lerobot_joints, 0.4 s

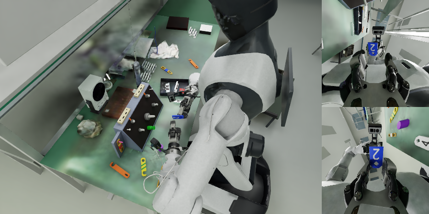R joints -108 -75 72 -121 -2 16 65, 185 57 184, 5 98 -19, -18 -18 -97, 34. L joints 45 -15 20 -111 -54 -53 -19, 193 134 185, 35 -94 0, 25 9 96, 54. Camera 48 628 995, 26 -56 -79, -91 -41 0
{"right_j1.pos": -108.5, "right_j2.pos": -75.0, "right_j3.pos": 72.3, "right_j4.pos": -121.0, "right_j5.pos": -2.4, "right_j6.pos": 15.8, "right_j7.pos": 65.1, "right_grip.pos": 29, "left_j1.pos": 45.4, "left_j2.pos": -15.5, "left_j3.pos": 19.8, "left_j4.pos": -110.6, "left_j5.pos": -53.5, "left_j6.pos": -53.4, "left_j7.pos": -18.8, "left_grip.pos": 45}

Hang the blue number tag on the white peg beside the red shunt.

{"right_j1.pos": -107.6, "right_j2.pos": -76.8, "right_j3.pos": 71.8, "right_j4.pos": -118.9, "right_j5.pos": 0.5, "right_j6.pos": 16.0, "right_j7.pos": 66.5, "right_grip.pos": 0, "left_j1.pos": 47.4, "left_j2.pos": -15.3, "left_j3.pos": 17.6, "left_j4.pos": -110.6, "left_j5.pos": -53.5, "left_j6.pos": -53.1, "left_j7.pos": -19.0, "left_grip.pos": 44}
